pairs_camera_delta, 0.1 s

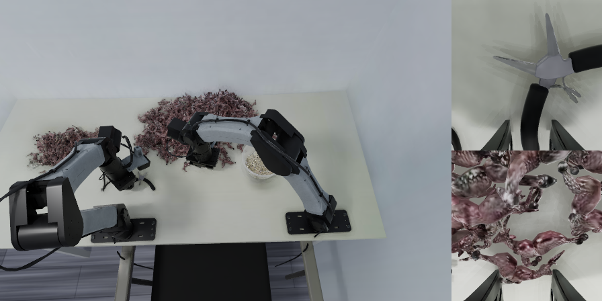R -72 54 910, 3 48 87, 97 21 -15, 36. L -338 113 879, 1 49 87, 70 62 -35, 29. Camera 837, -1 -48 -88

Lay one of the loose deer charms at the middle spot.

R: position x=-2 y=-1 z=+2 rotation rx=-0.1 ry=-0.4 rz=+0.2 grip=-7 | L: position x=+0 y=+0 z=+0 rotation rx=+0.1 ry=+0.0 rz=+0.1 grip=+1
